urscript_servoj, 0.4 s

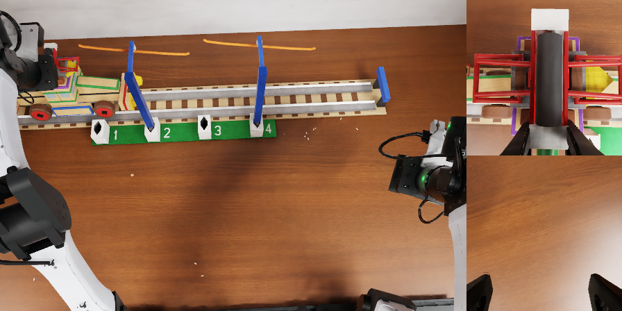R joints -18 68 63 -63 1 1, 250 -333 191, 36 -13 -92, -33 -94 0, 68. L joints 19 125 122 -57 8 14, 517 408 189, 51 3 -86, 6 -100 0, 24. Camera 29 22 899, 37 -1 -93, -4 -100 0
servoj([-0.3082, 1.1796, 1.0958, -1.0980, 0.0162, 0.0140]) # right
rq_move(69) # right
servoj([0.3342, 2.1822, 2.1332, -0.9980, 0.1313, 0.2396]) # left
rq_move(191) # left

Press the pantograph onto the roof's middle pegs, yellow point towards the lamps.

rq_move(68) # right
servoj([0.3436, 2.1435, 2.0343, -0.9949, 0.1191, 0.2581]) # left
rq_move(255) # left
